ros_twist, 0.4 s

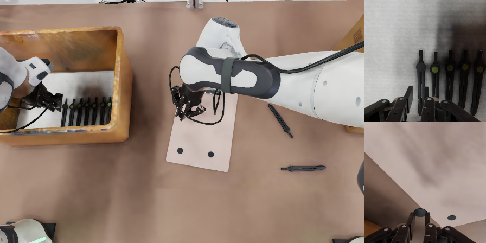R 430 38 66, -38 34 -86, -63 -78 -3, 20. L 446 490 72, -1 0 -100, 7 -100 0, 21. Camera 134 -24 853, 33 7 -94, 4 -100 -6

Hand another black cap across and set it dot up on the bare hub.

right_twist: {linear: {x: 0.026, y: -0.005, z: 0.264}, angular: {x: 0.90, y: 0.04, z: -0.32}}
right_gripper: {position: 0.000}
left_twist: {linear: {x: 0.001, y: 0.008, z: 0.299}, angular: {x: -0.26, y: -0.01, z: -0.15}}
left_gripper: {position: 0.056}
